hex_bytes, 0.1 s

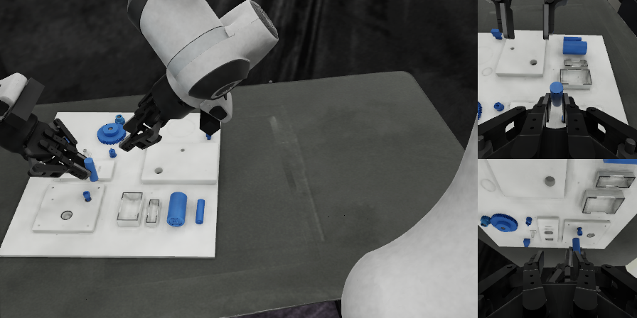R -194 570 597, -71 70 -1, 2 1 -100, 40. L -286 615 557, 70 71 -2, -1 -2 -100, 15. Camera 707, 0 73 68, 100 -1 0

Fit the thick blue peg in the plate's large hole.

81A8037CF8067FD7FC87979C8717D97C2803816FFF
